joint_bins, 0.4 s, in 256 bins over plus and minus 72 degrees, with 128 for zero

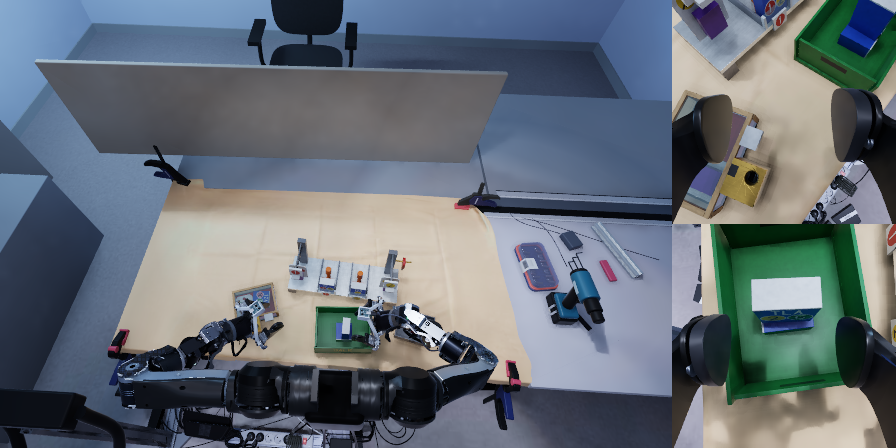R joints 33 47 -63 104 44 33 -31, 250 -56 99, 8 73 -68, 99 -10 1, 71. L joints -24 -90 67 117 -54 -12 -6, 247 199 159, 54 -67 -51, -78 -63 -1, 69. Camera -143 1 1255, 55 2 -83, 5 -100 1

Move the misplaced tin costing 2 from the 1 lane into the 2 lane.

132 129 122 128 129 125 132 205 128 122 129 129 124 130 127 198
